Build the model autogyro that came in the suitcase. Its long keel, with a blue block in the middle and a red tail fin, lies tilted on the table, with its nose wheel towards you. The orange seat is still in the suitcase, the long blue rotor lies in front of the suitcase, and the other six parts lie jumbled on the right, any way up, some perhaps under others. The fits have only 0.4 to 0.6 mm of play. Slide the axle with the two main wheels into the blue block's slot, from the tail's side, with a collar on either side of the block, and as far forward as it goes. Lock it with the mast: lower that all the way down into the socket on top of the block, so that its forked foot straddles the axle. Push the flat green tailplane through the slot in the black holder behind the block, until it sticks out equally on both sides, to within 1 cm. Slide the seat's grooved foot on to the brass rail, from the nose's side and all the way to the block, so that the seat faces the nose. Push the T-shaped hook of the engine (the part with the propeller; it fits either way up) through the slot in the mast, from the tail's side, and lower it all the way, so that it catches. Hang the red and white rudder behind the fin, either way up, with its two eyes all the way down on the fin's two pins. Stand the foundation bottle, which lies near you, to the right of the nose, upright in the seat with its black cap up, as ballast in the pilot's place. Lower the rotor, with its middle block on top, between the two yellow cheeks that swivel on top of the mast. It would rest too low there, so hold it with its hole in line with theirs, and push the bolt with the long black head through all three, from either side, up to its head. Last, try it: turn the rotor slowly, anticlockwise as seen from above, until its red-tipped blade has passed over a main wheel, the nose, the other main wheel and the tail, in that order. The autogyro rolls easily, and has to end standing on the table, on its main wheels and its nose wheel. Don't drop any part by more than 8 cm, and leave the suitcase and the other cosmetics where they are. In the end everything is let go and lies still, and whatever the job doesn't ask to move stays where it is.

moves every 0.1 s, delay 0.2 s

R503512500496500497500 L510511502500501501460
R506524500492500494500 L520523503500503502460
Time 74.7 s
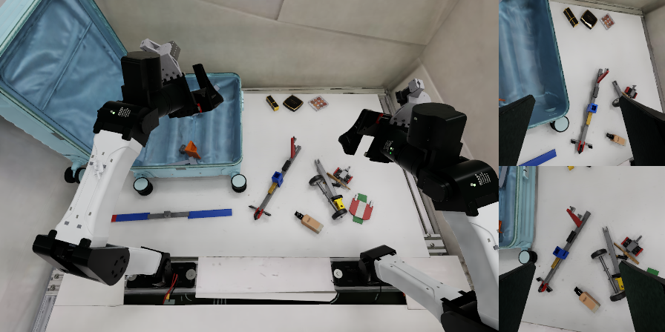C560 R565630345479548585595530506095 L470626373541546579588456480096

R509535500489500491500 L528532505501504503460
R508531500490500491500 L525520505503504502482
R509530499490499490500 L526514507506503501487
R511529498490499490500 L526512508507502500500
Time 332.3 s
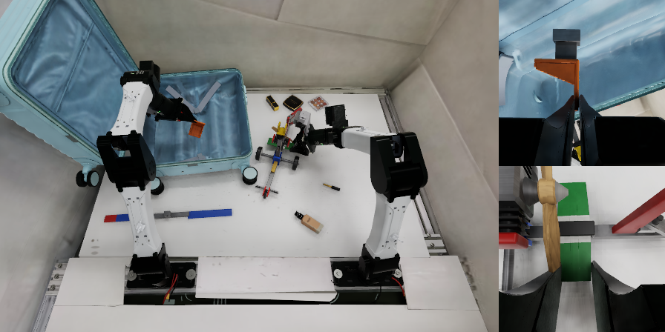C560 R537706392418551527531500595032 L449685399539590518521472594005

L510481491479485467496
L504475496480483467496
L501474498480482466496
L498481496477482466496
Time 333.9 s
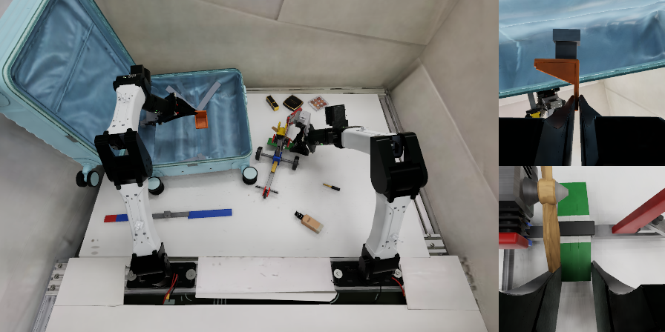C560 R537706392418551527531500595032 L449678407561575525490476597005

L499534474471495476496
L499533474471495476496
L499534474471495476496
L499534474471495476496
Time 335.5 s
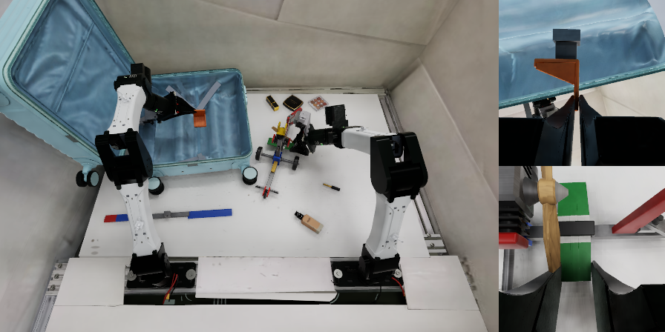C560 R537706392418551527531500595032 L447680410555578529489472595005

L507495487494502490496
L508495487494502489496
L508494488495502490496
L508494489495502490496
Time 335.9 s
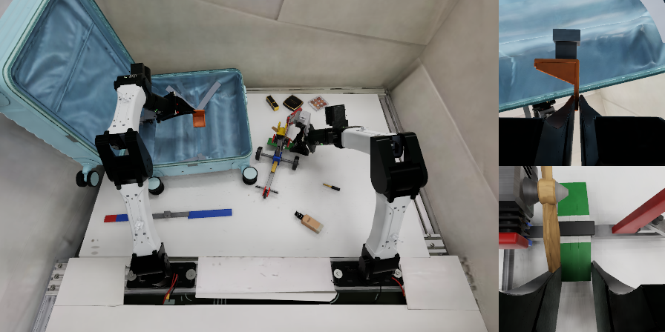C560 R537706392418551527531500595032 L447680410554579529488473595005

L508494490496502491496
L508494491496502491496
L508496492496501492496
L507497493496501492496
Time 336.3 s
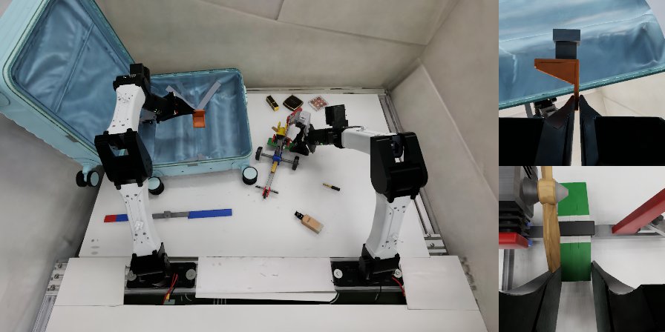C560 R537706392418551527531500595032 L447680409556578529489473596005

L507497493496501493496
L507497493496501493496
L512493493496501493496
L517490492496501493496
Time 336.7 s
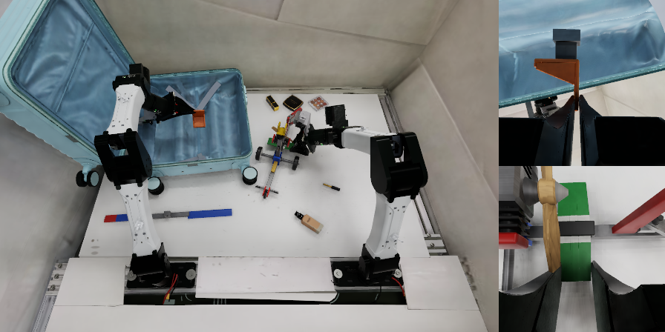C560 R537706392418551527531500595032 L447679409556578528490473596005

L520489492494500493496
L520489492493498494496
L518491493489495495496
L519493494486494495496
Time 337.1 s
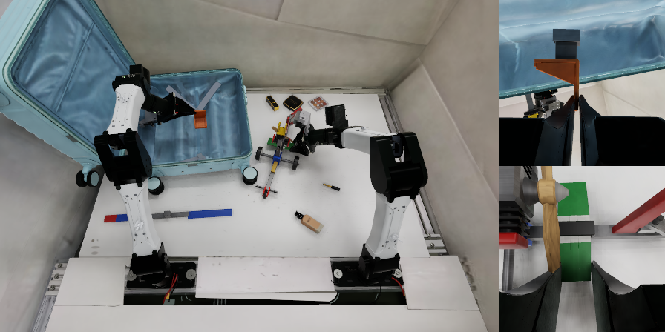C560 R537706392418551527531500595032 L449678407561576524487480597005

L522497493484493494496
L523501494484493494496
L521505494487494495496
L519507495490496496496
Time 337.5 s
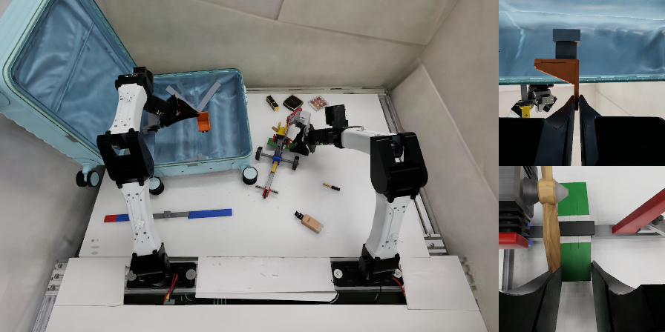C560 R537706392418551527531500595032 L452679404563576516479497598005

L517511496492497498496
L514506498496498499496
L512505501
L511503503
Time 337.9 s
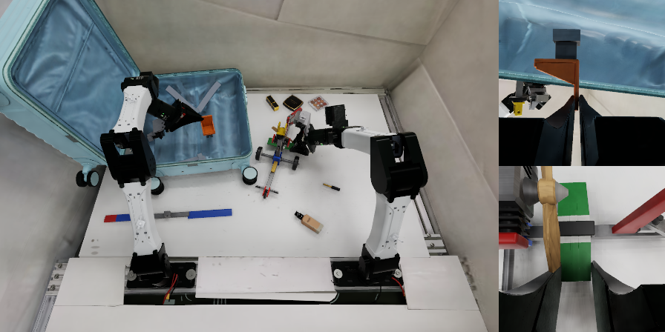C560 R537706392418551527531500595032 L455683402565575510474510596005

L510501504504501500496
L510500505505501500496
L509500505506501500496
L508498505506501501496
